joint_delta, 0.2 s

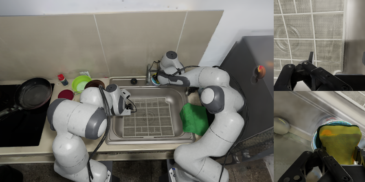R joints -34 43 45 -106 -39 144 0, 676 -171 93, 17 13 -98, -49 87 3, 49. L joints -19 13 -3 -147 -26 160 2, 414 101 39, -3 -15 -99, 3 99 -15, 88. Camera -83 14 1208, 50 -1 -87, -3 -100 -1

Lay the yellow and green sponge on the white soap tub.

R525513478521485495517460 L535592454533428570574500
